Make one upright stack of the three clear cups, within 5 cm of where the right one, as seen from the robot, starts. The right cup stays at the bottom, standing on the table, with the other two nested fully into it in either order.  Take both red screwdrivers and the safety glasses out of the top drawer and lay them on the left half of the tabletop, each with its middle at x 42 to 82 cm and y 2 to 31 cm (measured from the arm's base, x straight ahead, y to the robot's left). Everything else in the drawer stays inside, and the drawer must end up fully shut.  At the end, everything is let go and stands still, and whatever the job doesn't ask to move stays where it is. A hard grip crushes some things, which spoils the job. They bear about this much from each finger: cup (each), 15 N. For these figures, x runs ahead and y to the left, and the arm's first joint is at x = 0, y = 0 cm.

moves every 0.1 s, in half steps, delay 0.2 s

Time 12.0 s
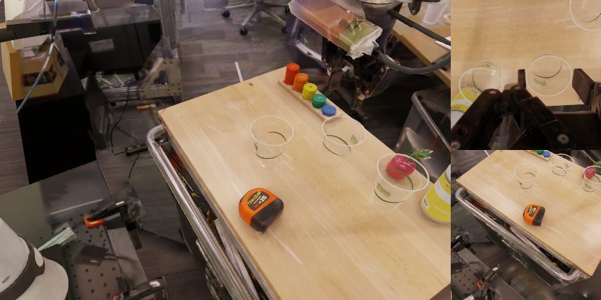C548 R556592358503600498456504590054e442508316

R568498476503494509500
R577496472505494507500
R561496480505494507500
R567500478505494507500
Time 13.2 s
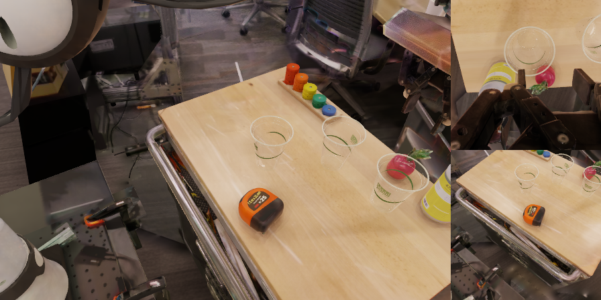C548 R584595346502600497457503590054e465525319

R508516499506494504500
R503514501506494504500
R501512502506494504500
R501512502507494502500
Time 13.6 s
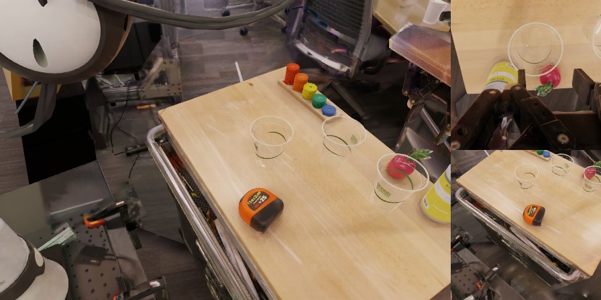C548 R586599345501600497456503590054e468528320

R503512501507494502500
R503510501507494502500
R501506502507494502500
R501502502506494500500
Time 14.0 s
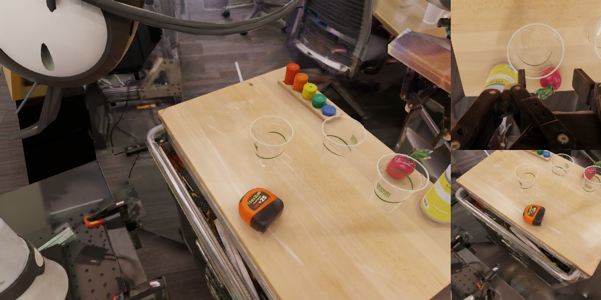C548 R586601345500600497456503590054e468529320

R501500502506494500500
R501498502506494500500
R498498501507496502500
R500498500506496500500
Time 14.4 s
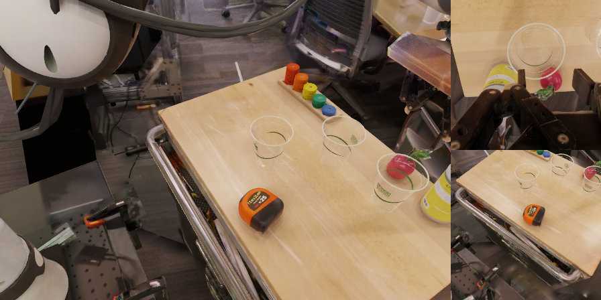C548 R586602346500600497455503589054e469529320

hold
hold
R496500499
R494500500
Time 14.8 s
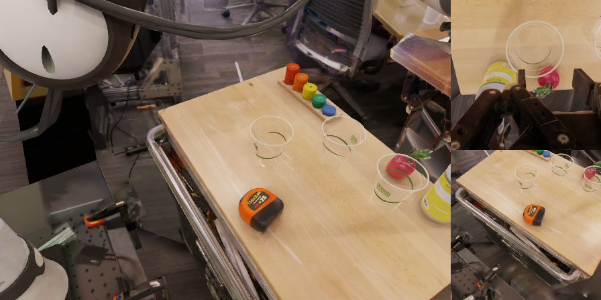C548 R587602345500600500454500589054e469529320

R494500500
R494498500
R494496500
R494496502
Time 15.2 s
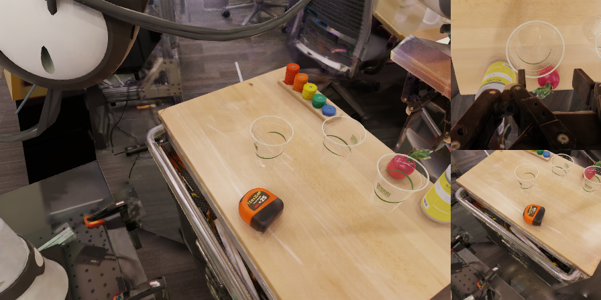C548 R587602345500600500454500589054e469529319

R496496501
R496498501
hold
hold
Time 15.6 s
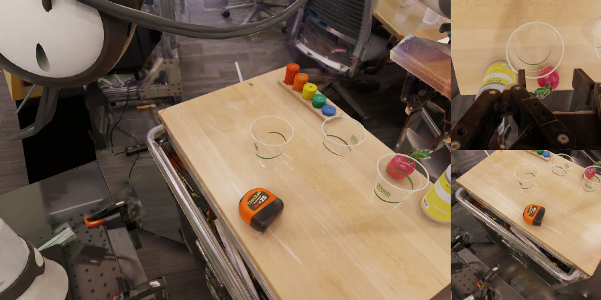C548 R586602345500600500454500589054e468528319

hold
hold
hold
hold
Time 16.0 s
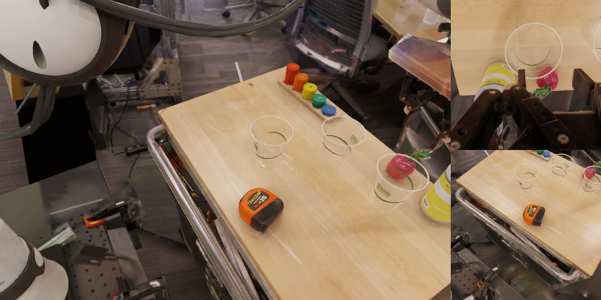C548 R586602345500600500454500589054e467527320

R474506511
R449512525
R449510523
R431510527
R422510526
R410512528
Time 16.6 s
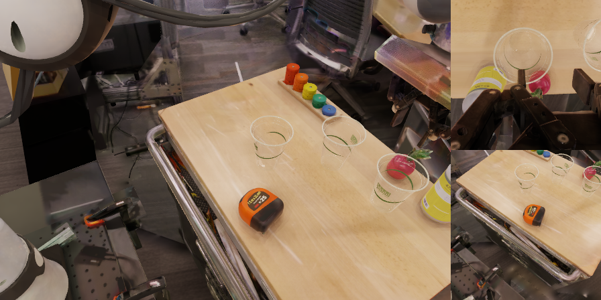C548 R580604350500600501452499588054e463524320

R426510518
R422510520496504499500
R420512520496504499500
R413514525496504499500
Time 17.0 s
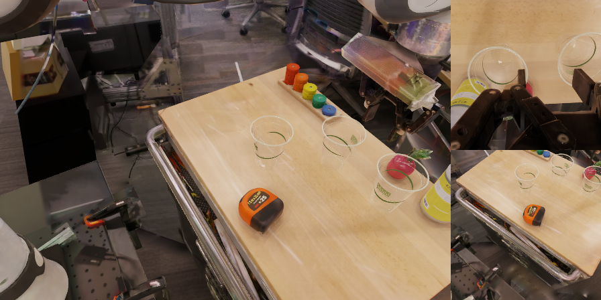C548 R570606355500600502452498588054e456517320

R430510519
R427508522
R425508523
R417512528
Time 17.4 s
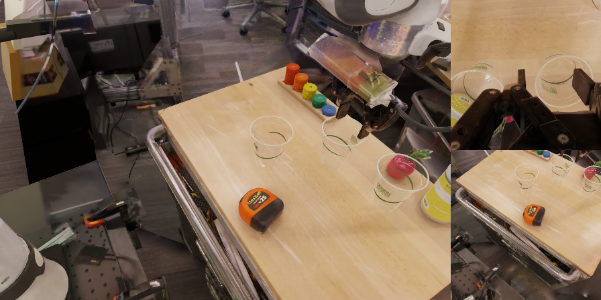C548 R559609359499600501453498588054e449512319

R433508522
R432508522
R430508525
R421510528497504497500
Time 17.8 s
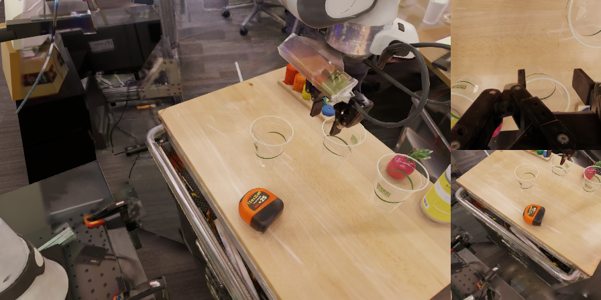C548 R548611364498600501453498588054e443508318

R440506522497504497500
R442506521497502497500
R449506518496502495500
R454506519496504495500
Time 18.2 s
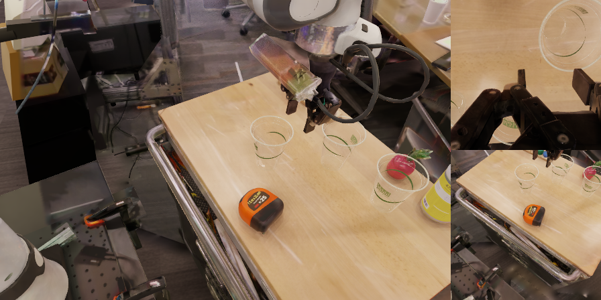C548 R537614368498600501453498588054e437506317

R457506517496504495500
R466502517497504497500
R478506510
R491508505
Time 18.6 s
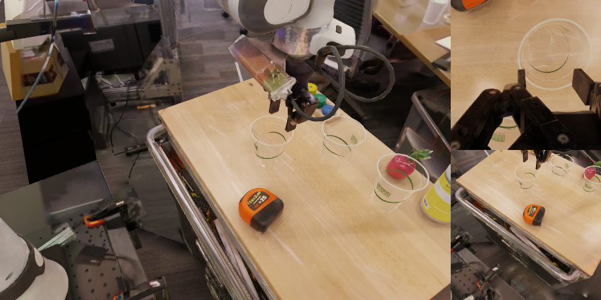C548 R529616371498600501453498588054e434504316

R499510503496502495500
R503512503
R504510505
R503510508
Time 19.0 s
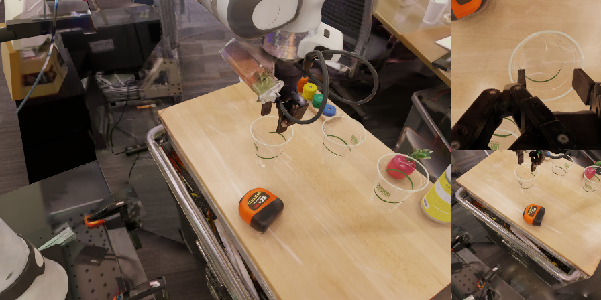C548 R526618372498600501453498588054e433504315

R505508507
R508504505
R510500505
R513496506
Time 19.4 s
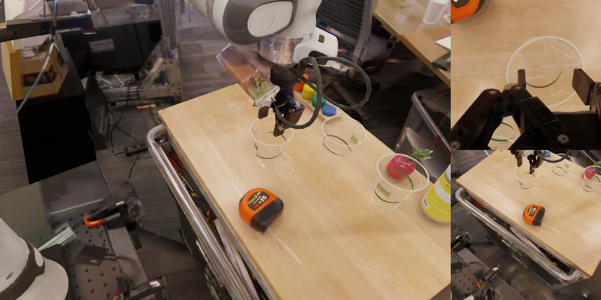C548 R525620372499600501453498588054e433504316

R513496506
R513496506
R513496506
R511496507
R510496505
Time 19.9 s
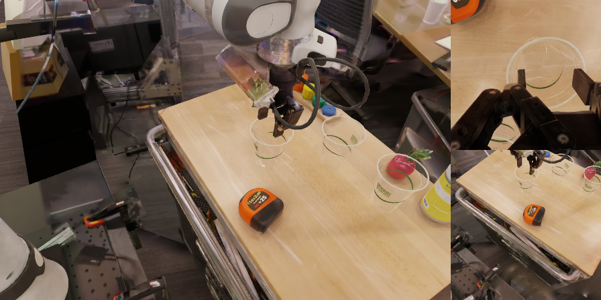C548 R525621372500600500453500588054e433504316

R510496503
R509498501
R506502500
R504504499
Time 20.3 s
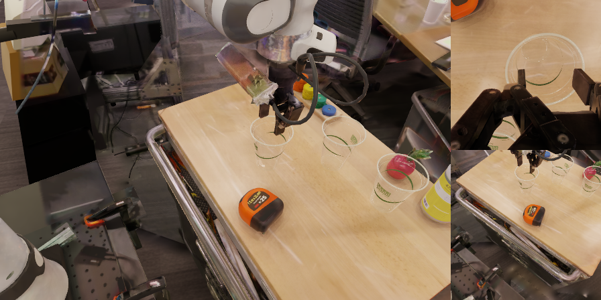C548 R526620373501600500454501589054e433504316

R504504499
R501504497
hold
hold
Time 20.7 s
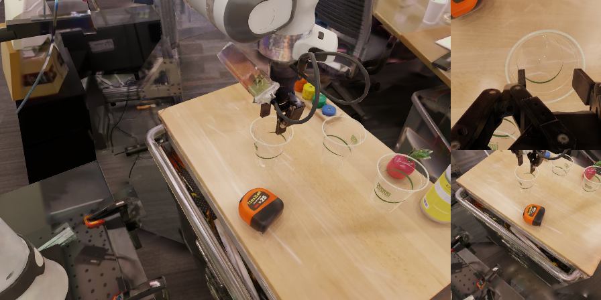C548 R527620373501600500454501589054e433504316

hold
R497498499
R497498499
hold
hold
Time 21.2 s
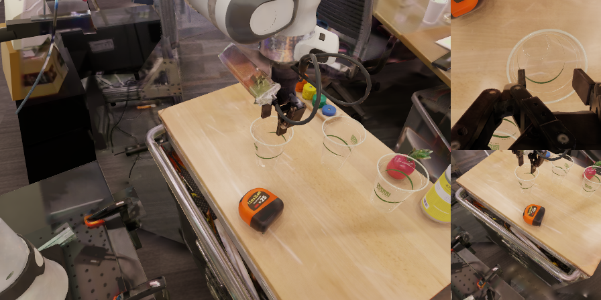C548 R527620372500600499454501589054e433504316

R498516501
R498532501
R499546503
R501556502
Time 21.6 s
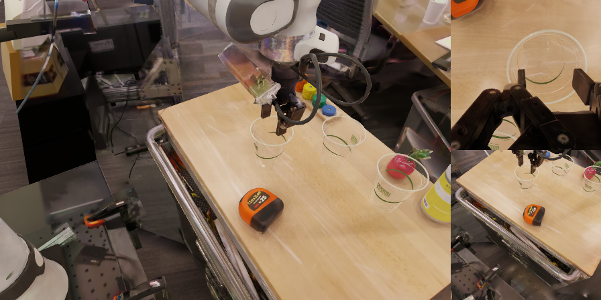C548 R527621372500600499454501589054e434504317

R503558503
R503556503
R498552501504500499500
R493548498502500499500
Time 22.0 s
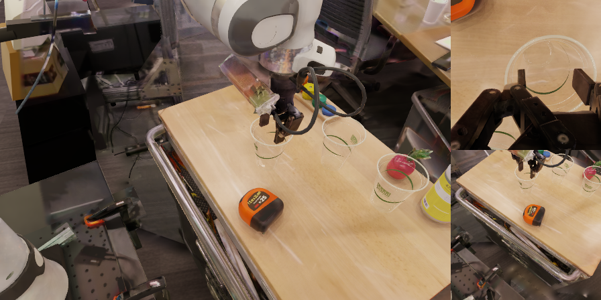C548 R527628372499600498454502589054e437506319

R490544495503500501500
R487546492501500502500
R487546492
R487544494
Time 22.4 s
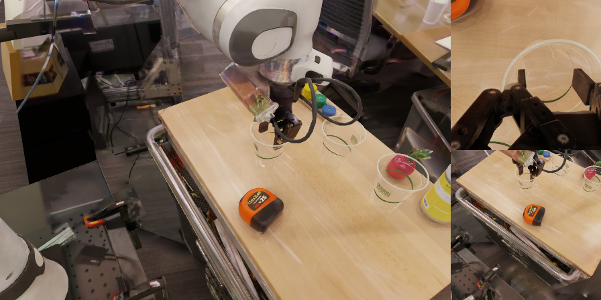C548 R526631372498600497454502589054e438507320

R492522496502500499500
R497500499504500499500
R500474500505500496500
R503448503505500496500
R501418502505500496500
R498396501
R493398498
R492408496
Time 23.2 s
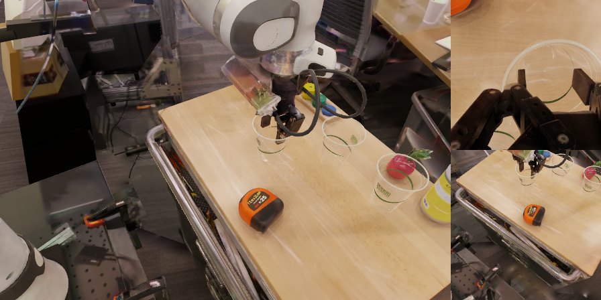C548 R528624373499600498454501589054e436505318

R492442495
R492470495
R494490494
R494498494
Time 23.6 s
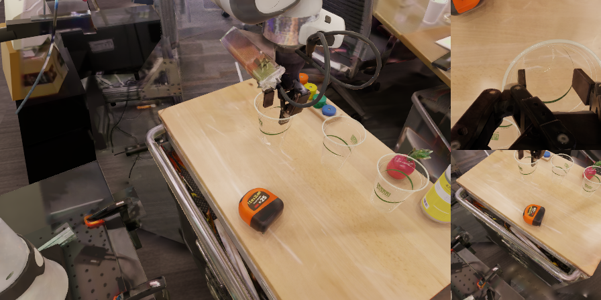C548 R527613373500600499454500589054e432503315

R494500496
R496500495
R494500496
R494500496
R494498496
R497498497
R499498498
R499498498
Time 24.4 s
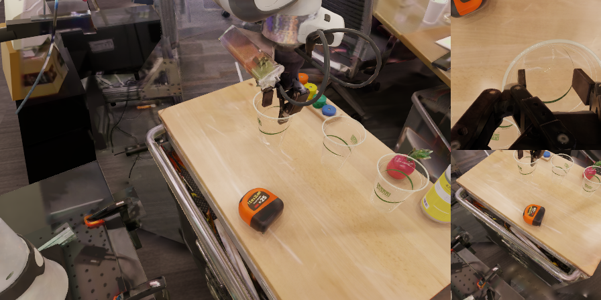C548 R527613373499600499454501589054e431503315

hold
hold
hold
R501502504
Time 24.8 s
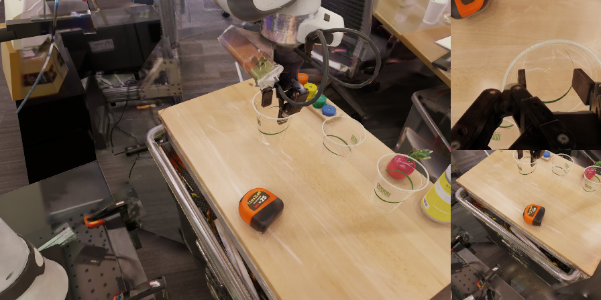C548 R526612372500600499454501589054e431503314

R501502504
R501502504
R503500503
hold
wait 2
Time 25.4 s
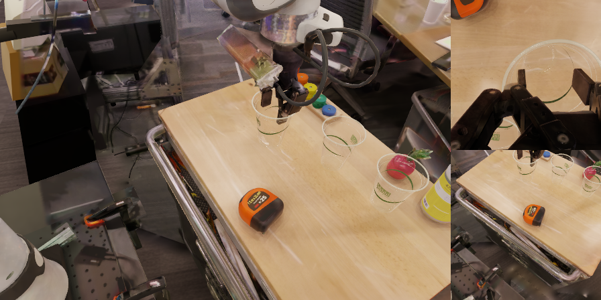C548 R527612373500600499454501589054e430503314

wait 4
R501470502
R501438502
R504392499
R502358495
R527380480
R552418468
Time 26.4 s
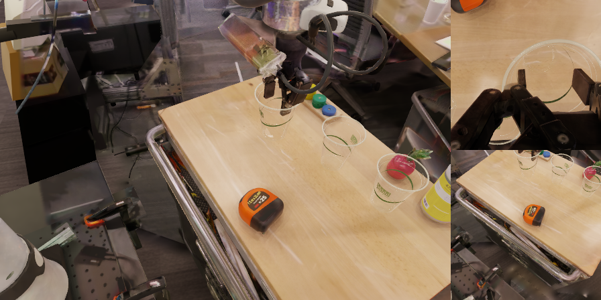C548 R528602373501600500453501589054e429502313

R572460457
R562490465498498505500
R569504469496498508500
R575506471498496507500
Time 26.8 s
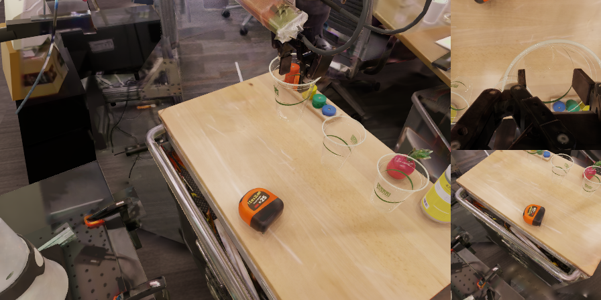C548 R535590368503600501455501589054e429502311

R587504469498496507500
R572502476499496509500
R574502476501496508500
R577502477503496508500
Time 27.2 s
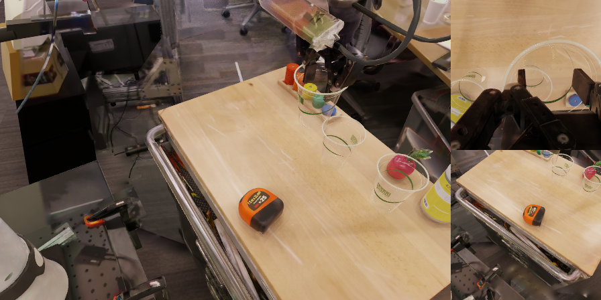C548 R546591362504600499455503589054e435504314

R586500473503496508500
R569502479503496509500
R574502480503496509500
R579502478503496509500
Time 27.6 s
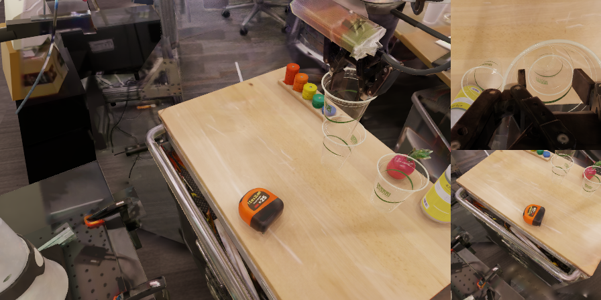C548 R557591356504600498455503589054e442508316

R589502475503496508500
R574504480503496508500
R575506479505496507500
R579506478505496509500
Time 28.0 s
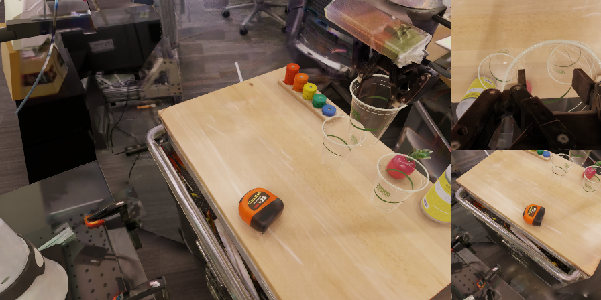C548 R567591351503600498455504589054e450512318

R586504473505496509500
R574504480505496507500
R567520485505496507500
R554530491505496507500
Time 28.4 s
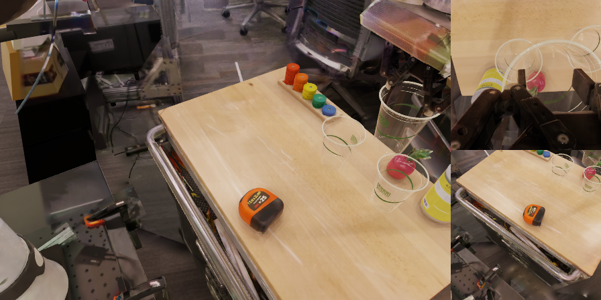C548 R578591346503600498456503590054e458519319

R545534495505496507500
R538532495505496507500
R525530498506496506500
R515528501506496506500
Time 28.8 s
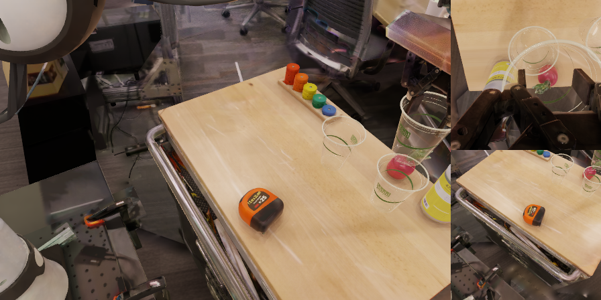C548 R584595344503600497456504590054e465525320

R508526504506496506500
R506524504506496506500
R506522504508496504500
R508524504508496504500
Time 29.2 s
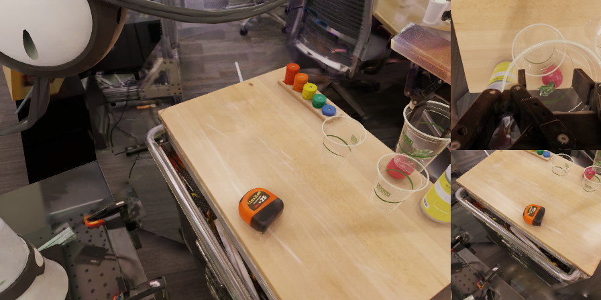C548 R586598344501600496455504589054e467527320

R508522504508496504500
R508520504508496504500
R508516504507498502500
R508510504507498502500
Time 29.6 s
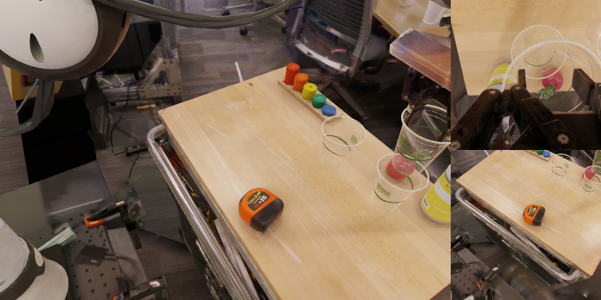C548 R586600344501600496455504589054e467528320

R508508504507498502500
R506508504507498502500
R506508504507498502500
R507508502507498502500
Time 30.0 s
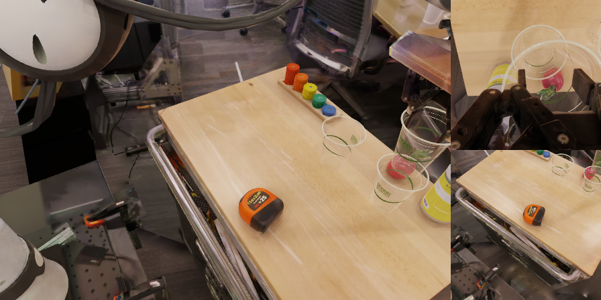C548 R586601344501600497455503589054e468528320

R506506500505498502500
R505502502
R503500503
R498498507
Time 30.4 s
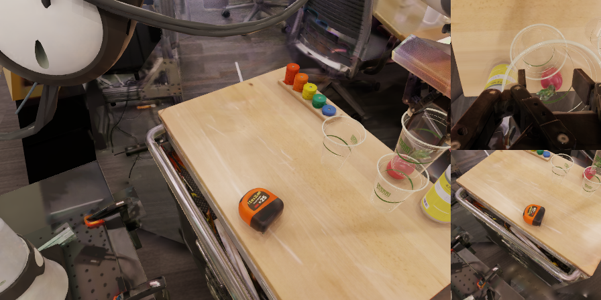C548 R587602343500600499455501589054e469529320

R496498506
R494498502
R493498498
R494498496
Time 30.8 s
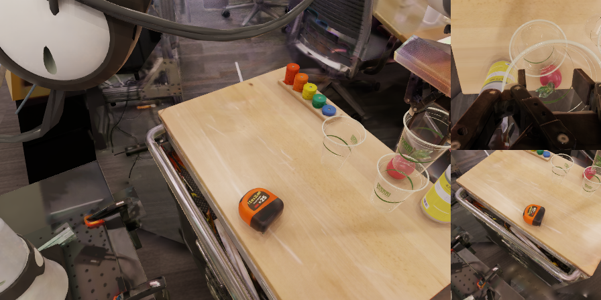C548 R587602345500600500454500589054e469530320

R497500497
R497500497
hold
hold
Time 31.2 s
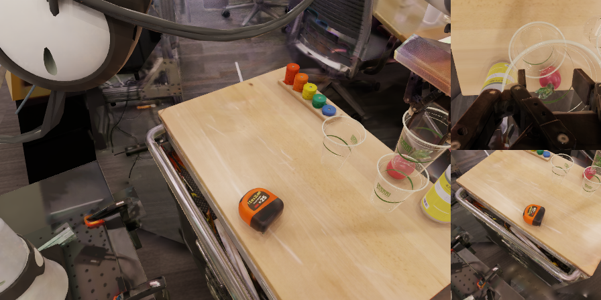C548 R587602344499600500454500589054e470530320

hold
R503526503
R508552505
R513578506
R517594507
R517574505
R511568502
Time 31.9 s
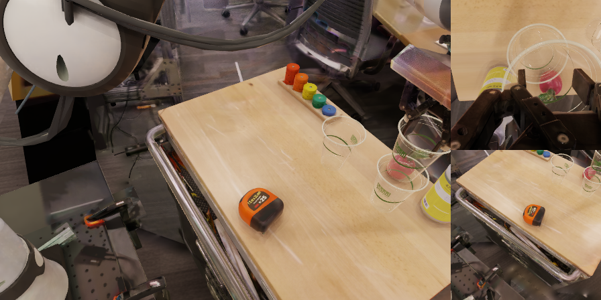C548 R587610345498600499454500589054e471532320

R507558502
R503552503502500495500
R501542502502500495500
R498538501
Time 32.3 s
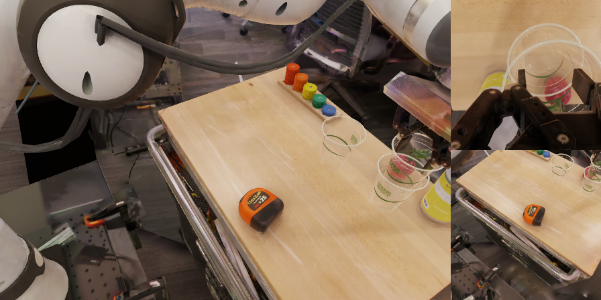C548 R588620345498600498454500589054e473536321

R498532501
R496528499
R498522501
R496520499
